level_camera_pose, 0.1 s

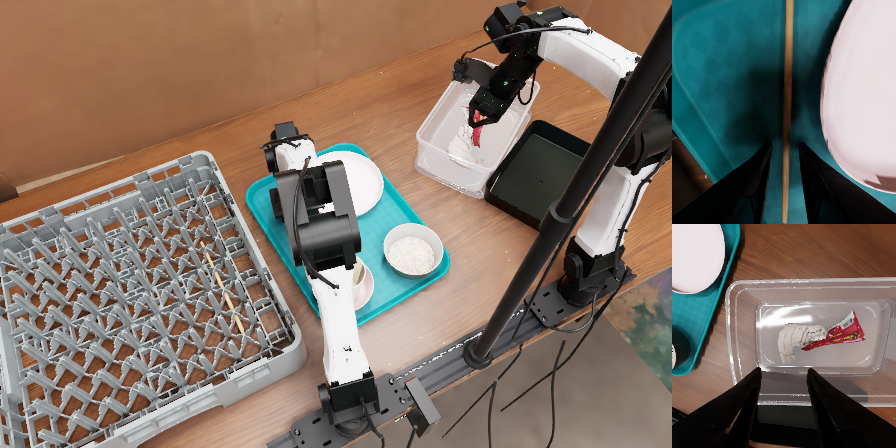R 301 779 764, -21 97 12, 52 1 85, 44. L -79 922 602, -2 99 10, 97 0 25, 30. Camera 941, 0 84 54, 100 0 0
R575695441479597512552501585044 L480731401498599510597500525030

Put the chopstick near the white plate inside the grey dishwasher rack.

R575695441479597512552501585045 L481732400498600509597500524029
